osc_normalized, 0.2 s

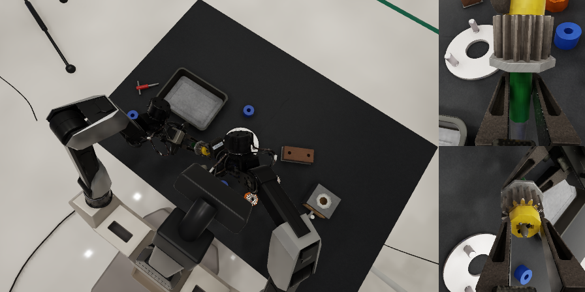R 298 91 158, -1 68 -73, 44 66 61, 28. L 298 136 103, 24 -90 -36, -97 -19 -16, 18. Camera 208 -21 855, 18 13 -98, 59 -80 0

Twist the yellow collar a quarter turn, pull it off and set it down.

[0.003, 0.000, 0.001, -0.004, -0.294, 0.320, 1.00, 0.000, 0.000, 0.000, 0.000, 0.000, 0.000, 1.00]
